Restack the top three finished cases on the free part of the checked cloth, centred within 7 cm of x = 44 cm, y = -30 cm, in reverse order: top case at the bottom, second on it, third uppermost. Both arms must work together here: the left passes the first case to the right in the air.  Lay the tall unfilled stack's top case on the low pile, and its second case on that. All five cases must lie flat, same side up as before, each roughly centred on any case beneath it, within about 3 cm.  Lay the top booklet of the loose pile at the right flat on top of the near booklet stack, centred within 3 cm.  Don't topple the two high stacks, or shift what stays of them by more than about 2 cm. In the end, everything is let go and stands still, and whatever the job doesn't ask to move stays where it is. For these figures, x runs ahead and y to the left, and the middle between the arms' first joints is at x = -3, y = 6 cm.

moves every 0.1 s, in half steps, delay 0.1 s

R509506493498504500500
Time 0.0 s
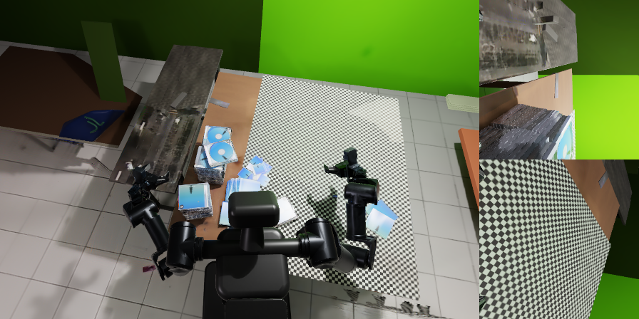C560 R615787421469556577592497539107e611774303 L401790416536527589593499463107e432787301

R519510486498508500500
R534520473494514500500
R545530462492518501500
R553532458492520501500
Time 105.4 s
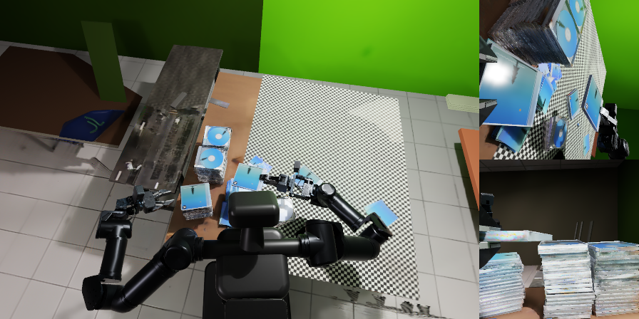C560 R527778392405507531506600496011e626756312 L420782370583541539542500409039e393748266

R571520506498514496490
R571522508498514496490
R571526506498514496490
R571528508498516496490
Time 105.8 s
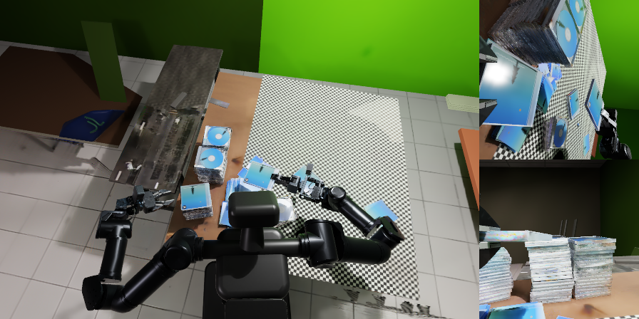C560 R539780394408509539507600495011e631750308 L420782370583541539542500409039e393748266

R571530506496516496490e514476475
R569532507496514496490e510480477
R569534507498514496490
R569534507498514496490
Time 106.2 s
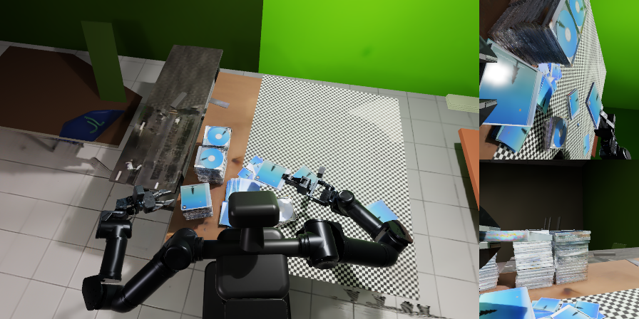C560 R554786397414511550508599493011e634744303 L420782370583541539542500409039e393748266

R567536505496514496490
R567538507496516496490
R567540507498516496490
R565540505498514496490
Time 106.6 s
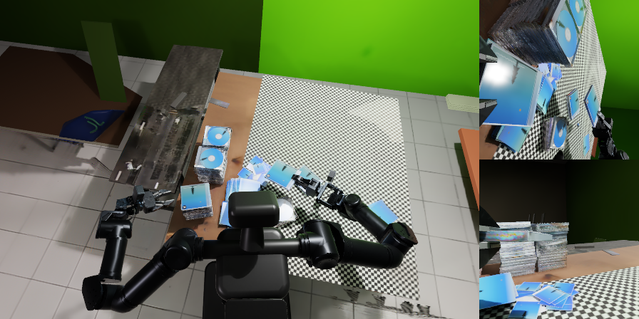C560 R566791398419513557509599491011e636741301 L420782370583541539542500409039e393748266

R563542505498514496490
R563542507498516496490e495514486
R561544507498516498490e491520487
R561544507498516498490
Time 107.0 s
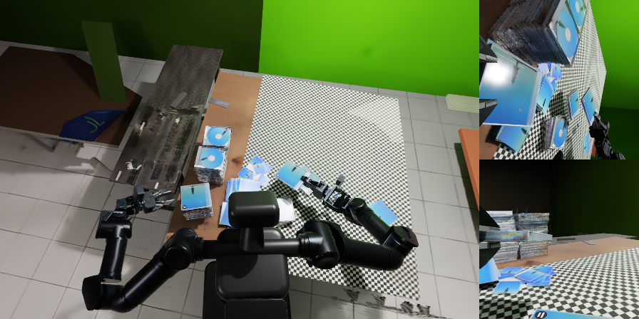C560 R580800400427515566511599489011e635742299 L420782370583541539542500409039e393748266

R559546507498514498490
R557544510498514498490
R555546508498516498490
R555544508500516498490
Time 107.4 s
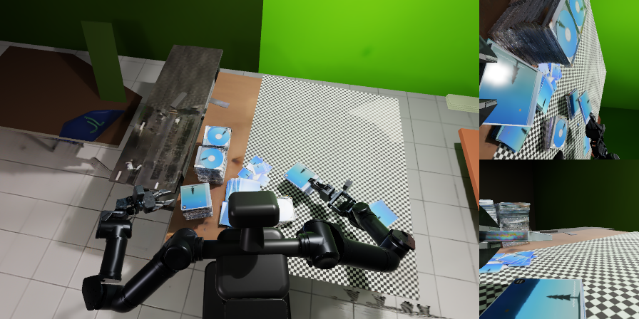C560 R591808402433518572511598486011e634746299 L420782370583541539542500409039e393748266

R551548508500514498490
R547548510500514498490
R531544510498510500505
R517540509498506498500
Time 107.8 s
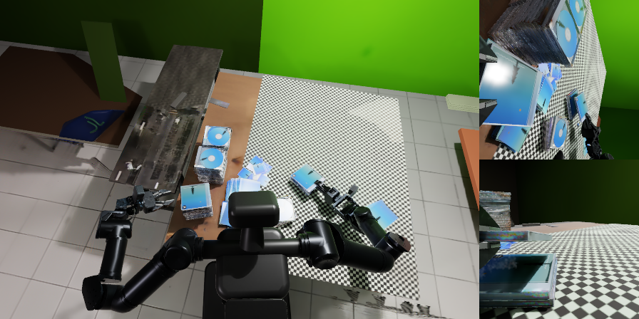C560 R601818403441519578512598485011e631751299 L420782370583541539542500409039e393748266

R503526512491502493514
R497516512483502489500
R495504510477500484510
R494502504470500478500
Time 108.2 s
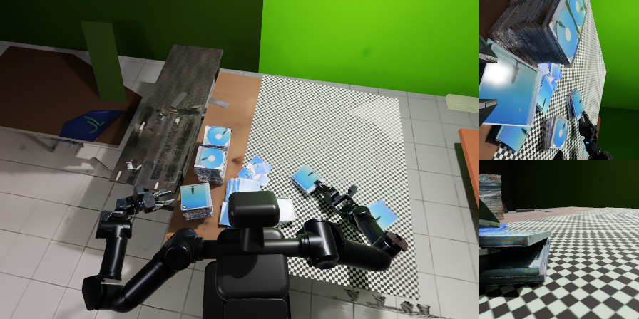C560 R602824405445534577519594472023e631751300 L420782370583541539542500409039e393748266

R498498498472498478508e517470493
R501498490476498482508e514472495
R516498473485500489507
R527498456492498495500
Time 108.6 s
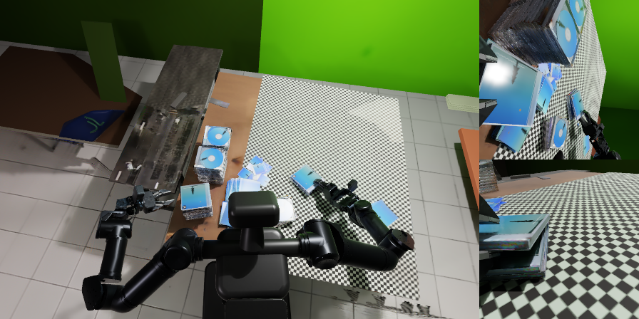C560 R602823405450551570530586458030e634745300 L420782370583541539542500409039e393748266

R532484449494498496500
R530464451
R525444456
R517438457494498498500e499478432
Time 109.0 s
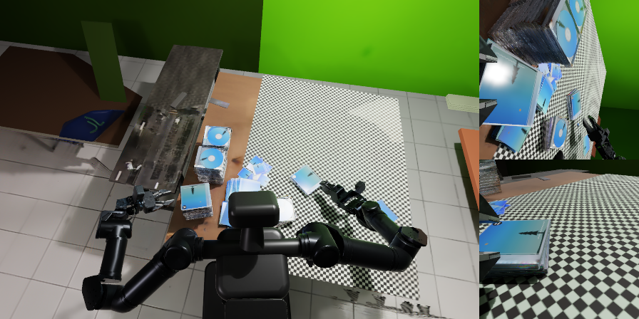C560 R608813398450553569532585458032e638733295 L420782370583541539542500409039e393748266

R515448465e490506431
R517458481
R507478491
R502494496
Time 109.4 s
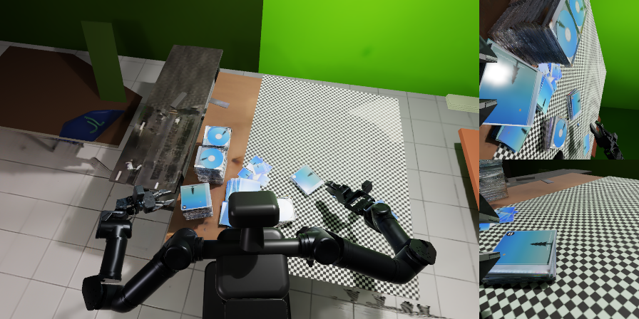C560 R610805394450554568532584456032e638731287 L420782370583541539542500409039e393748266

R500504494
R502504496
R502504496
R502504496
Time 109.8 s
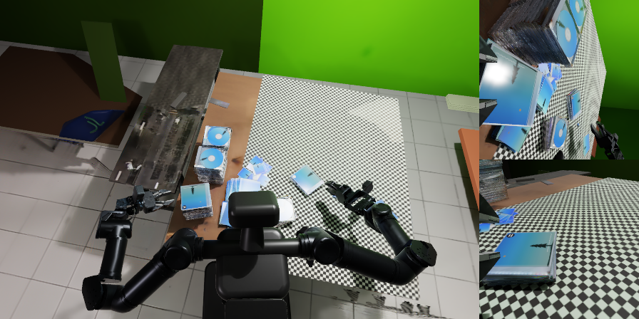C560 R610805393450554568532584456032e637731286 L420782370583541539542500409039e393748266

hold
hold
hold
hold
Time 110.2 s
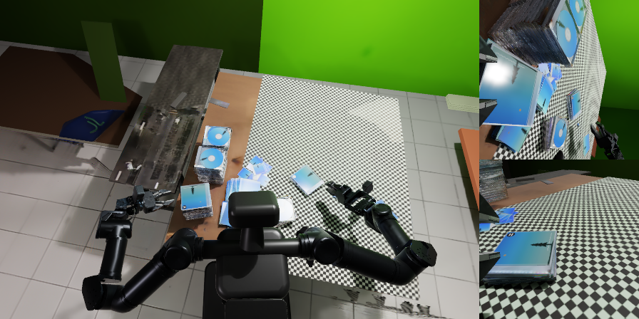C560 R610805393450554568532584456032e637731286 L420782370583541539542500409039e393748266

hold
hold
hold
hold
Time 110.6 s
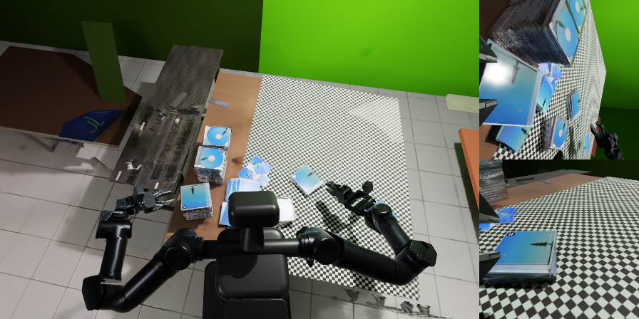C560 R610805393450554568532584456032e637731286 L420782370583541539542500409039e393748266

done
